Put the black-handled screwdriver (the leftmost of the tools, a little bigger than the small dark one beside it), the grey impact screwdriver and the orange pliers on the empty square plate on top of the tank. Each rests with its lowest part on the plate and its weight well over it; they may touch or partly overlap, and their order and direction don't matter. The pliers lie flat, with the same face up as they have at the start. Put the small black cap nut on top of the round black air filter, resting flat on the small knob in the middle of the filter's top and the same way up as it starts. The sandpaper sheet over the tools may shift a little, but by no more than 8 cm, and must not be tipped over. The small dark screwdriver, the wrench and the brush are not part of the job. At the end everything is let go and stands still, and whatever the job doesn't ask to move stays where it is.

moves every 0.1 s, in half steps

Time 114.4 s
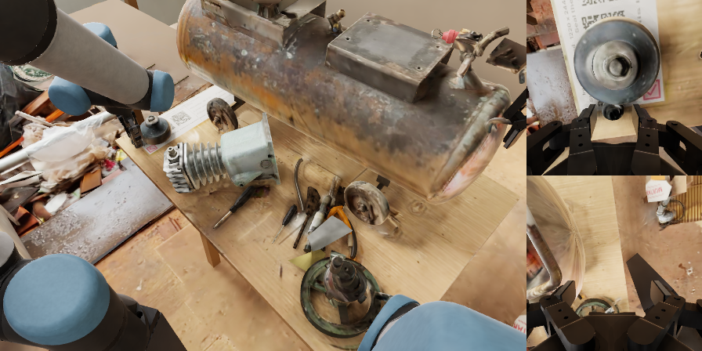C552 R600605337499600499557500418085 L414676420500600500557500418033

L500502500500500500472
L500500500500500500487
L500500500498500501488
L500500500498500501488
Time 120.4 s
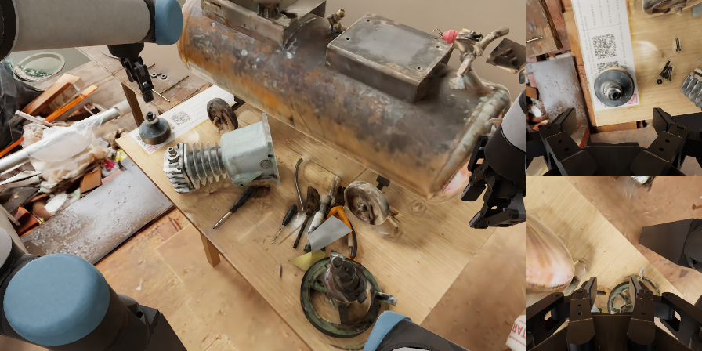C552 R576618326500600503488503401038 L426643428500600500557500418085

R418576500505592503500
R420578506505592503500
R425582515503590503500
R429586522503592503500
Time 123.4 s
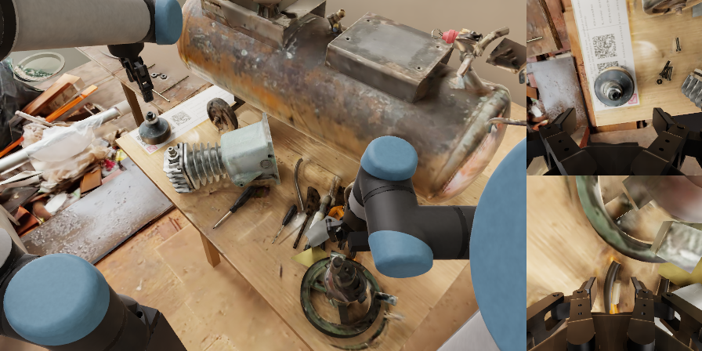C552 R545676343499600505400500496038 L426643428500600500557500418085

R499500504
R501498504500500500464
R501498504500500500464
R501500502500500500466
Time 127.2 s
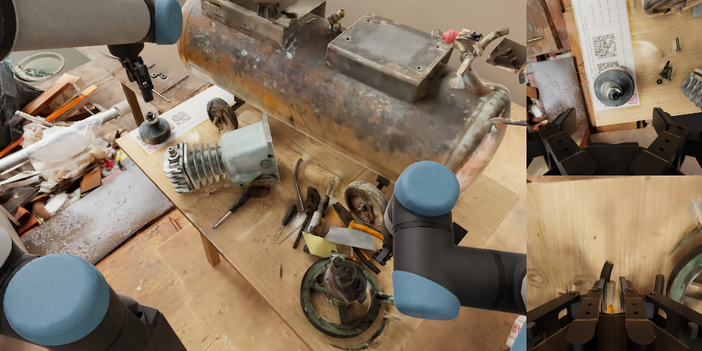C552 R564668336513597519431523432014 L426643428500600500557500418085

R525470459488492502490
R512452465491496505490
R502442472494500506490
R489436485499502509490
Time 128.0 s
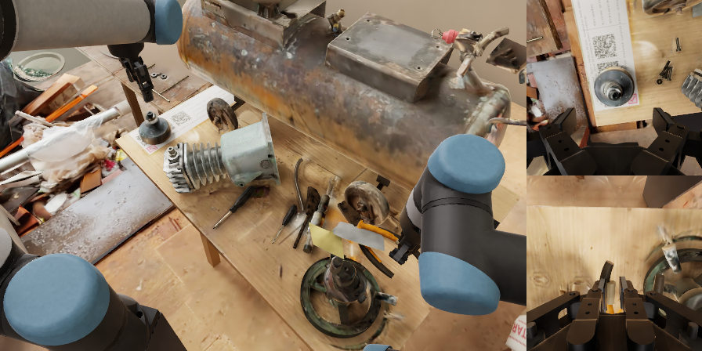C552 R564654329507599513430514430014 L426643428500600500557500418085

R501498504
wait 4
R497500505
R497502509
R494504514
R496504514
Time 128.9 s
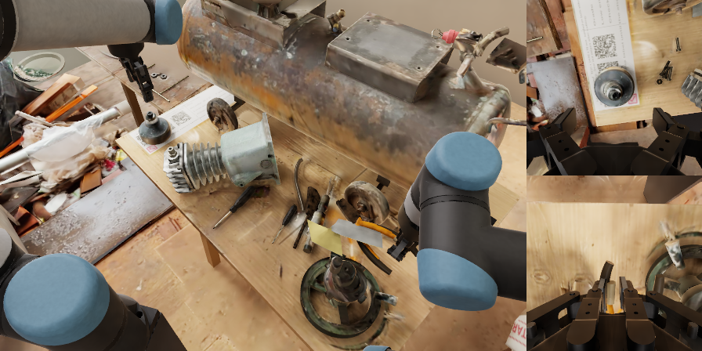C552 R564654331507599514430515430014 L426643428500600500557500418085

R494504514
R495504512
R497502509
hold
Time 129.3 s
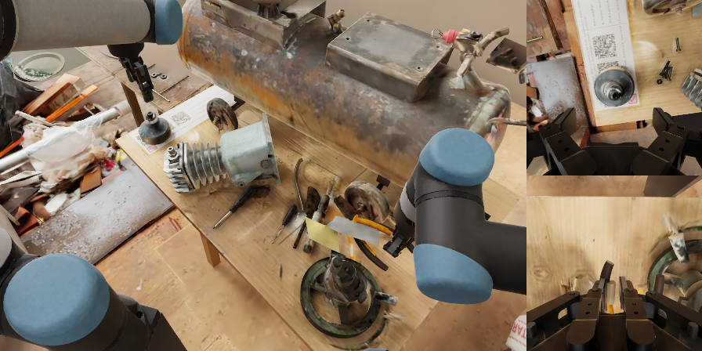C552 R563655332507599514430515430014 L426643428500600500557500418085

hold
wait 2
L518500482500490500500
L534498467499478498500
L566496434497458497500
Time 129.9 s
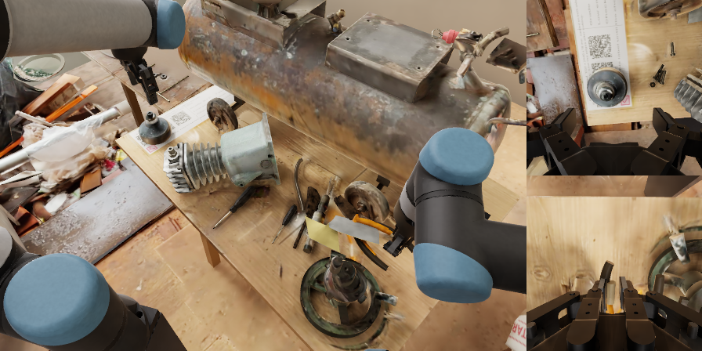C552 R563655333507599514430515430014 L430642424501600500564499423085

L583494416497446497500
L602494396497434497500
L607492392497432497500
L610492389496430495500
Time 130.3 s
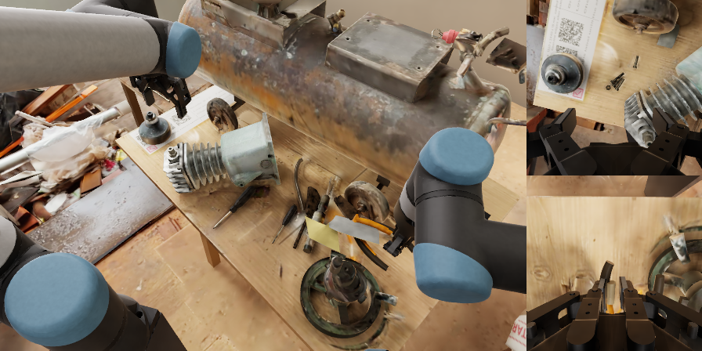C552 R563655333507599514430515430014 L447641406504600499589496455085

L610494389494432495500
L610496389495430497500
L611496391493430498500
L612496393493430498500
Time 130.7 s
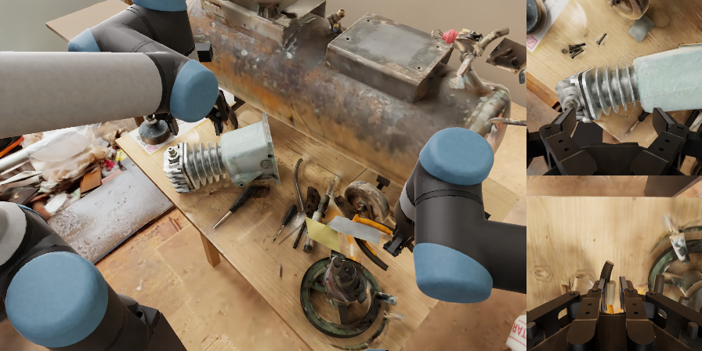C552 R563655333507599514430515430014 L467639387506600498600494498085

L612498395493430496500
L615500396493430498500
L617502397491428499500
L620502401489428499500
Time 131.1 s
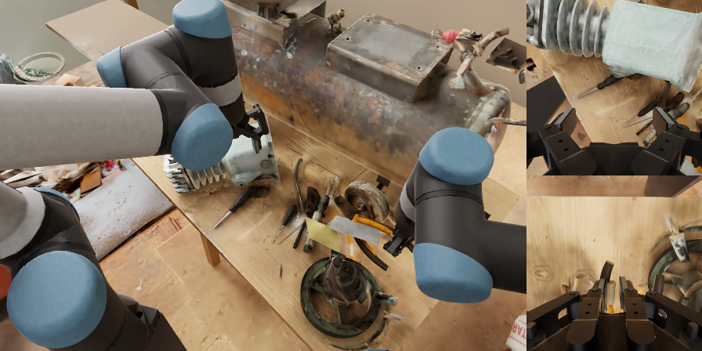C552 R563655333507599514430515430014 L488639368509600497590493542085

L621506404489428499500
L623508408489428499500
L623514410490428501500
L619518418490434501500
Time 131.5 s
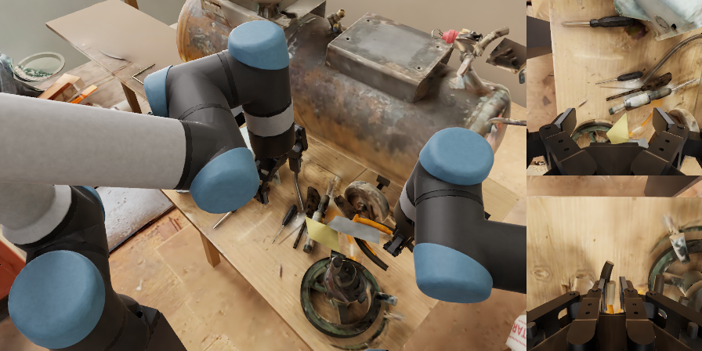C552 R563655333507599514430515430014 L510640352512599495562496578085

L615524423492438500500
L582534446494458500500
L555542462496472501500
L523530485498490501500
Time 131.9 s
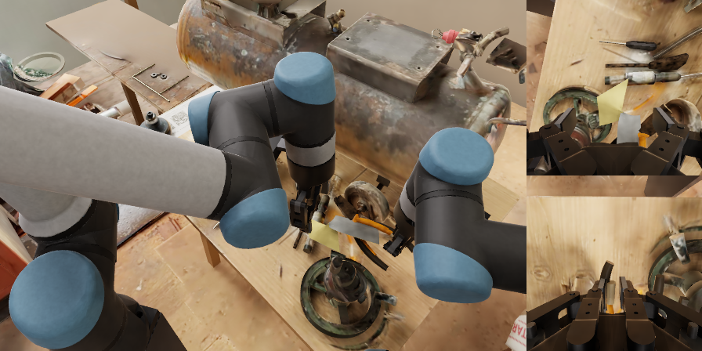C552 R563655333507599514430515430014 L524646343513599495540500592085

L510516493
L499504498
L499504498
L499504498
L499504498
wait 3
L506526498
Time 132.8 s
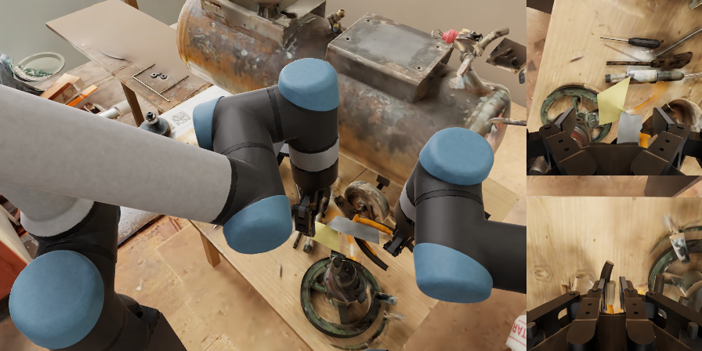C552 R563655333507599514430515430014 L525647342513599495539500592085

L510548497
L511564496
L509562495
L508550498
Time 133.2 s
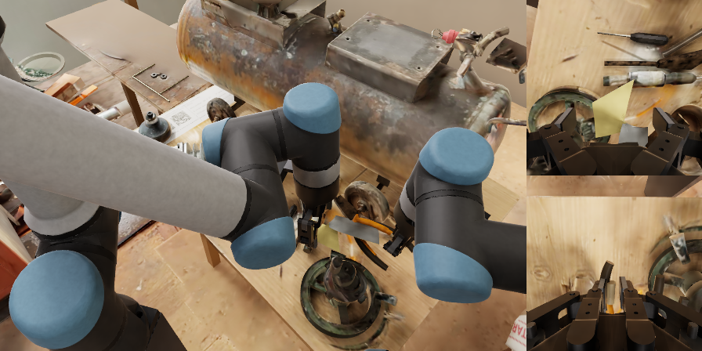C552 R563655333507599514430515430014 L526657342513599495539500592085

L506538498
L504518499
L500508500
L500502500
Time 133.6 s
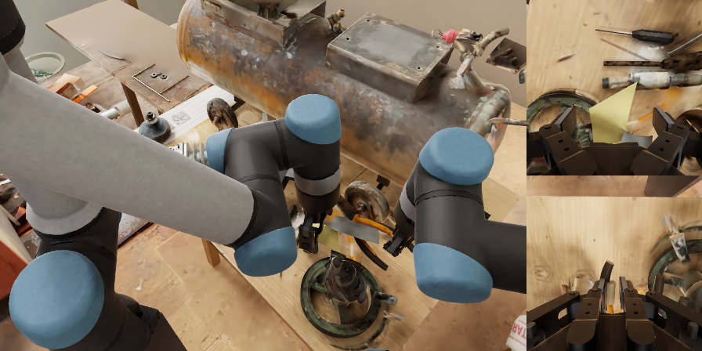C552 R563655333507599514430515430014 L527661341513599495539500592085

hold
L500502500500500500460
L498500501500500500460
L500500500500500500460
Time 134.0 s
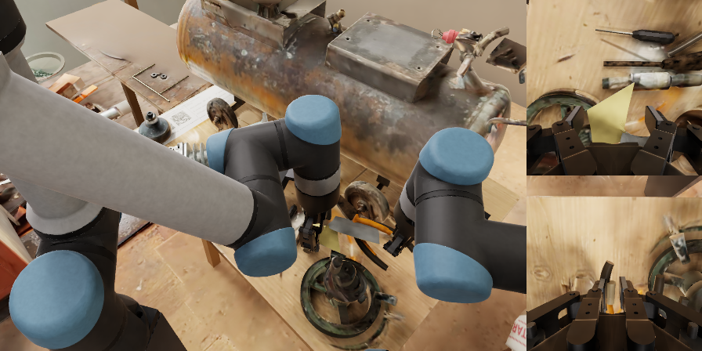C552 R563655333507599514430515430014 L527661341513599495539500592061

L500500500500500500460
L500500500500500500460
L500498500500500500469
L500498500500500500483
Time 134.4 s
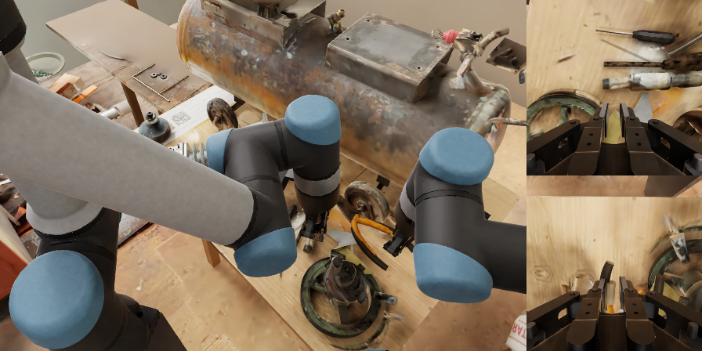C552 R563655333507599514430515430014 L527661341513599495539500592013

hold
hold
hold
hold
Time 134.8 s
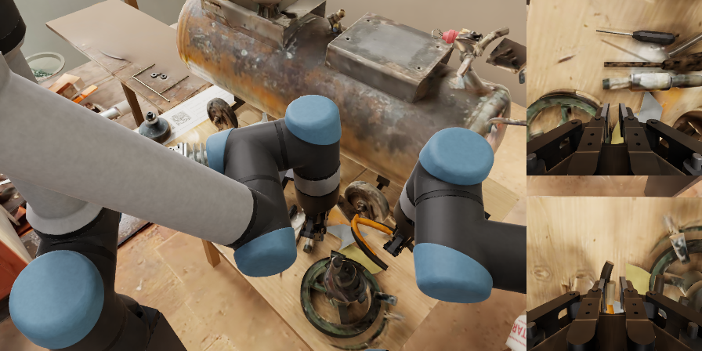C552 R563655333507599514430515430014 L527661341513599495539500592012

hold
R490480495 L491480505500502500500
R483460491502502501490 L480462510500506500500
R470418499505508503490 L447446533502520501500
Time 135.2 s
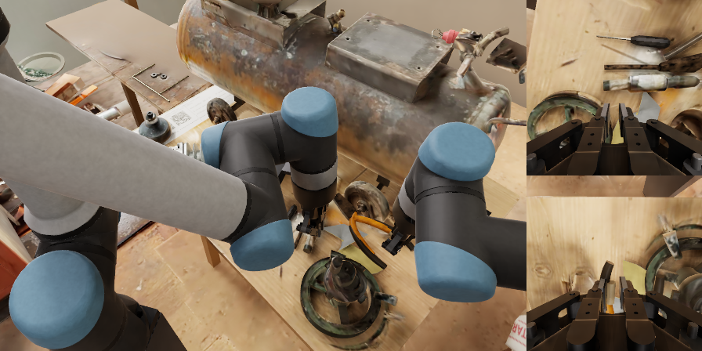C552 R561650332507599514430515430014 L524657343512599494542500591012

R462392507506514505490 L419444550504532501500
R455368522506520506490 L391450569507544502540
R454364527509522508490 L382458574509548501540
R455362537509524510490 L378468579507552502540
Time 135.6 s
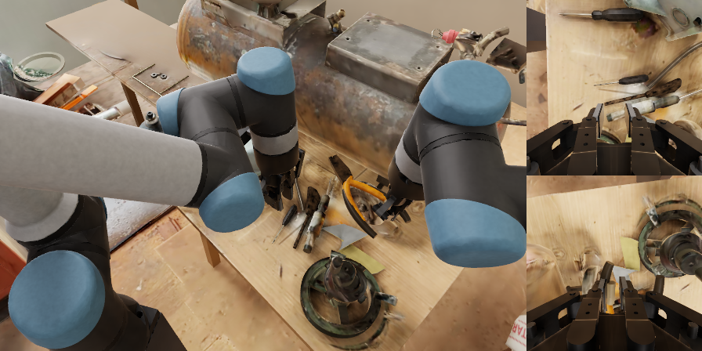C552 R553628336505598518421515440014 L506648355510599496565497576031

R455362539509524510490 L376472580507554502540
R456366549505528511490 L374474580505554503540
R458370555505532511490 L374474580507554504536
R463378570502538512490 L375474582506554505524
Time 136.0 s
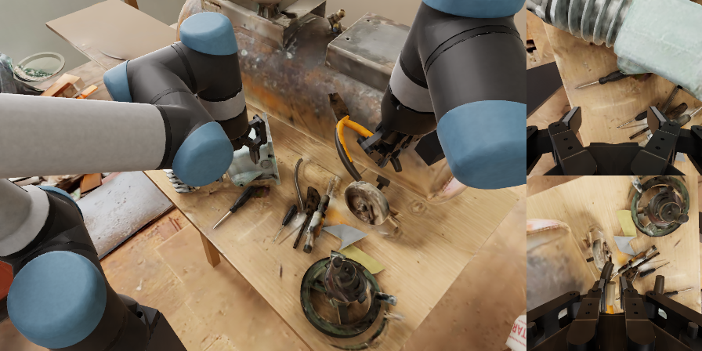C552 R546603345502598521411511456014 L483643369507600497587496550079

R468382579500542513490 L375476582506554505512
R478398599494550514490 L376476582505554503500
R484412612491556513490 L376478582505554503500
R496440629487562512490 L376478582503554503500
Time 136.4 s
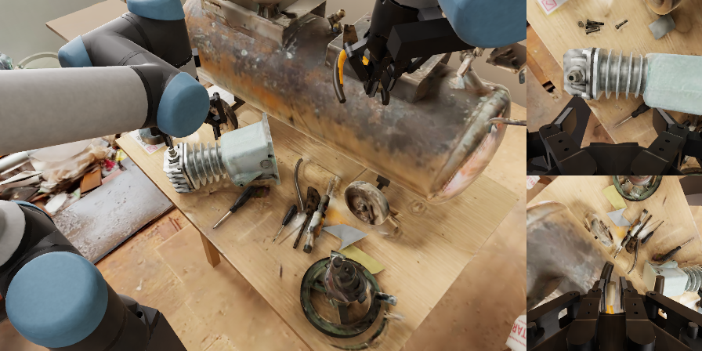C552 R542585363500598517401503487014 L461639384504600499598496517085

R504456635484566509490 L375478584504554505500
R512482628483562507490 L380480581504552505500
R513496617483556505490 L385482577504550505500
R512518580489538504490 L409486559501540504500
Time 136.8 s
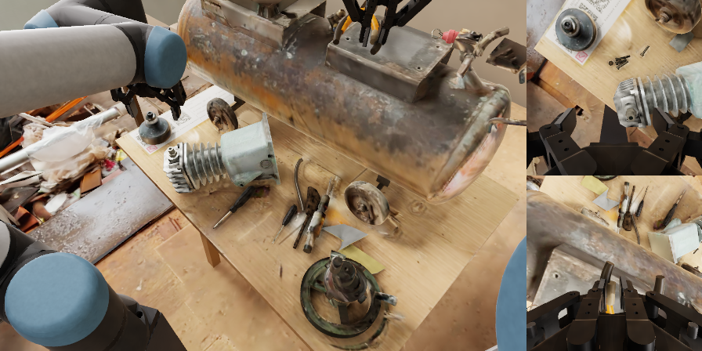C552 R543582386501600507403499523014 L440635398501600500599499485085

R509530551492526500490 L430490544501530502500
R505524517496510499490 L465496523499516502500
R502512508 L485500511498506501500
L500504500
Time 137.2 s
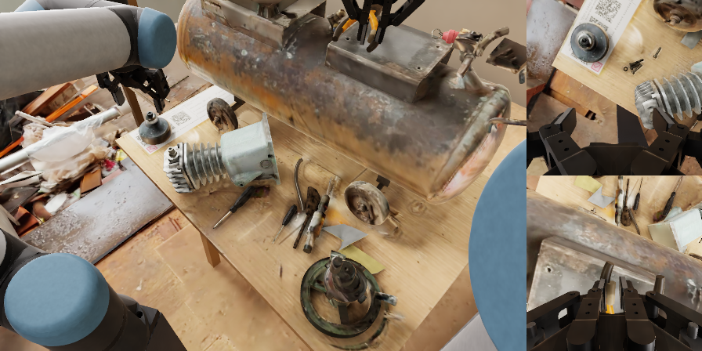C552 R544585390501600504405500531014 L433633402500600500597500475085

hold
hold
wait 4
R502512499
R502524499
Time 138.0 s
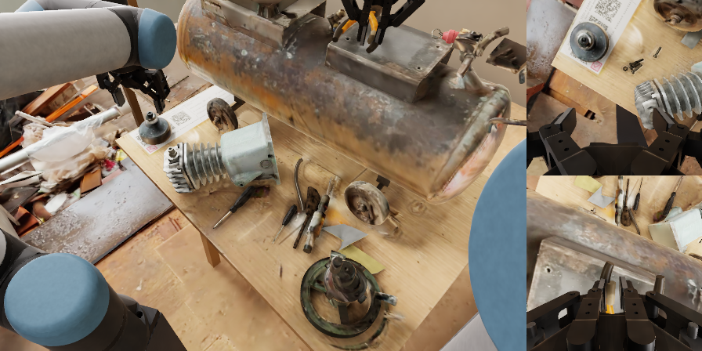C552 R544586390501600504405500531014 L433634402500600500597500475085

R502530499
R500524500
R499512498
R499504498
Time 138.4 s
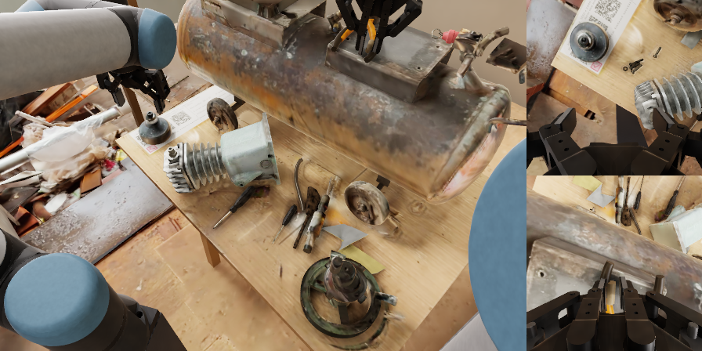C552 R544590390501600504405500531014 L433634402500600500597500475085

hold
hold
R499500498500500500516
R499500498500500500516
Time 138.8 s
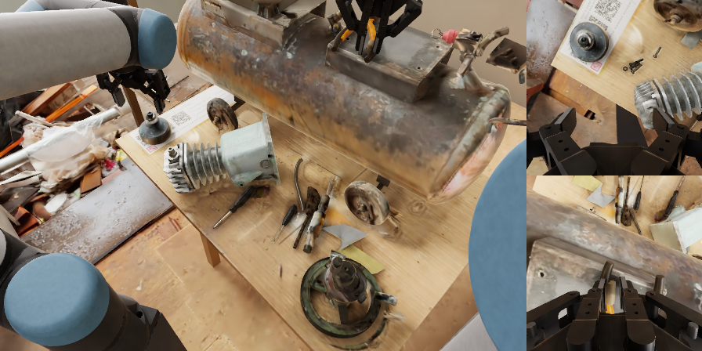C552 R544590390501600504405500531019 L433634402500600500597500475085

R499478498500500500516
R499454496500500500507
R493444492
R486450488502502501500
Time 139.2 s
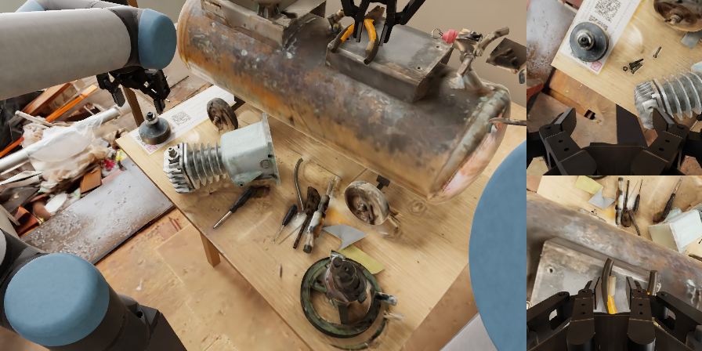C552 R543583389501600504405500531030 L433634402500600500597500475085

R456478474505506503500
R433498460507508504500
R410542444508512506500
R404570439509512508500
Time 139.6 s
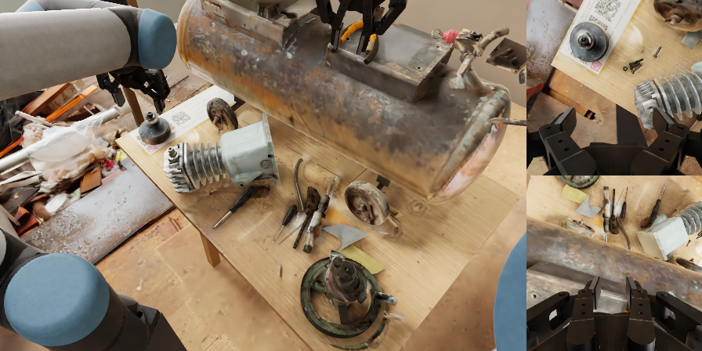C552 R532586382499600508407496536030 L433634402500600500597500475085

R407602443509514508500
R417612448509512508500
R429624453506512506500
R432628456506512506500
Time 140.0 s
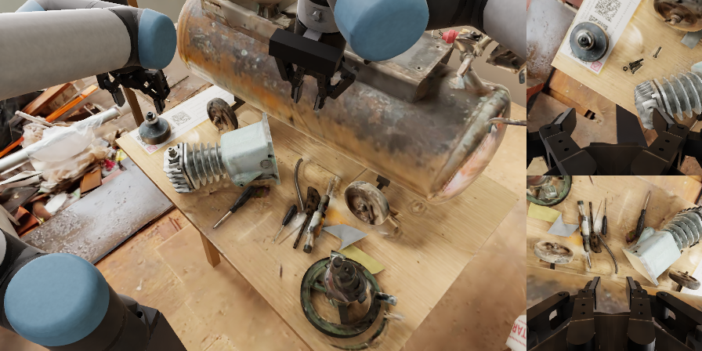C552 R517607373495599513410490543030 L433634402500600500597500475085

R436630461506512506500
R434632464506512505500
R434634468503512503500
R430636469501512502500
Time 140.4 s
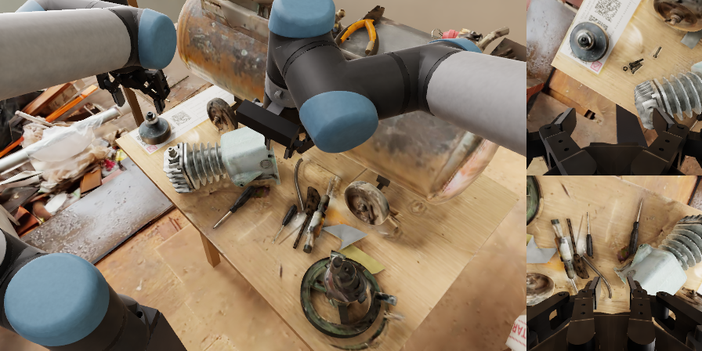C552 R505630366493598517414486550030 L433634402500600500597500475085

R422630476499512496500
R413626481498512492500
R408612493494510487500
R408600499493510485500
